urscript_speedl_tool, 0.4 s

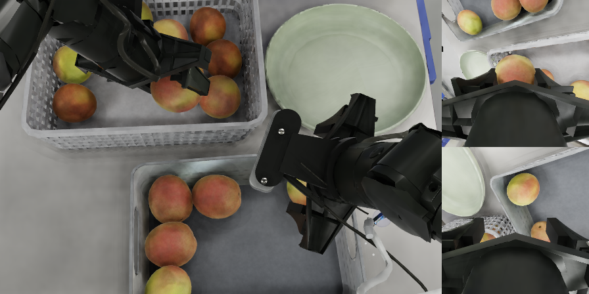R 89 609 292, -22 87 45, -35 36 -87, 79. L -62 586 392, 45 88 14, -87 41 27, 49. Camera 726, -2 88 47, 100 2 0

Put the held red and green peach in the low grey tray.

speedl(in_tool([-0.049, -0.032, -0.024, -0.42, -0.60, 0.03]), a=5) # right
rq_move(13) # right
speedl(in_tool([0.052, -0.067, 0.015, 0.46, -0.01, -0.27]), a=5) # left
rq_move(119) # left
